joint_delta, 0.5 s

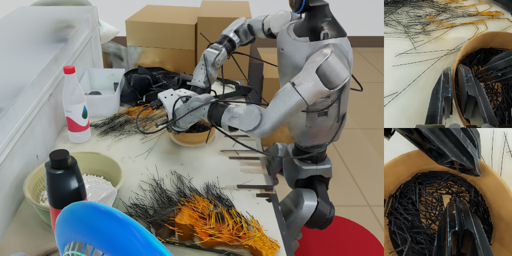R joints -47 -64 66 -5 67 28 4, 295 -132 22, 41 42 -81, 71 -71 -1, 0. L joints -57 9 -45 31 -30 39 -26, 335 -114 40, 24 -75 -62, -90 -41 15, 6. Camera 367 914 612, -8 -87 -49, -100 9 0

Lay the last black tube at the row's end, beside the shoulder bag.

R485467484459529531495499 L500500500500500500500498
